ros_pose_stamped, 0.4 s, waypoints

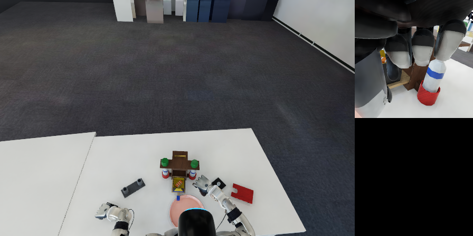R 294 -82 106, 12 0 -99, -73 -67 -9, 20, tips -11 -81 123, -12 -114 123, -1 -82 78, 13 -84 73, 29 -89 66. L 205 402 16, 29 -11 -95, 31 95 -2, 65, tips 14 49 136, 13 131 135, 20 80 82, 32 83 75, 44 86 63. Camera -127 66 1125, 68 -3 -73, -1 -100 3
right_pose: {position: {x: 0.2945, y: -0.0821, z: 0.1057}, orientation: {x: -0.913, y: 0.404, z: -0.053, w: 0.025}}
right_gripper: {position: 0.0200}
right_thumb: {thumb_x: -0.0107, thumb_y: -0.0814, thumb_z: 0.1234}
right_index: {index_x: -0.0122, index_y: -0.1135, index_z: 0.1230}
right_middle: {middle_x: -0.0013, middle_y: -0.0822, middle_z: 0.0777}
right_ring: {ring_x: 0.0131, ring_y: -0.0843, ring_z: 0.0733}
right_little: {little_x: 0.0285, little_y: -0.0885, little_z: 0.0664}
left_pose: {position: {x: 0.2049, y: 0.4017, z: 0.0156}, orientation: {x: 0.152, y: 0.976, z: -0.033, w: 0.155}}
left_gripper: {position: 0.0648}
left_thumb: {thumb_x: 0.0144, thumb_y: 0.0494, thumb_z: 0.1360}
left_index: {index_x: 0.0130, index_y: 0.1314, index_z: 0.1345}
left_middle: {middle_x: 0.0195, middle_y: 0.0801, middle_z: 0.0824}
left_ring: {ring_x: 0.0322, ring_y: 0.0826, ring_z: 0.0745}
left_little: {little_x: 0.0443, little_y: 0.0855, little_z: 0.0631}

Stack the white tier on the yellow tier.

right_pose: {position: {x: 0.2844, y: -0.0626, z: 0.1516}, orientation: {x: -0.886, y: 0.369, z: -0.082, w: 0.270}}
right_gripper: {position: 0.0594}
right_thumb: {thumb_x: -0.0171, thumb_y: -0.0642, thumb_z: 0.1269}
right_index: {index_x: -0.0164, index_y: -0.1306, index_z: 0.1249}
right_middle: {middle_x: -0.0013, middle_y: -0.0822, middle_z: 0.0778}
left_pose: {position: {x: 0.2119, y: 0.3812, z: 0.0462}, orientation: {x: 0.167, y: 0.965, z: -0.080, w: 0.184}}
left_gripper: {position: 0.0221}
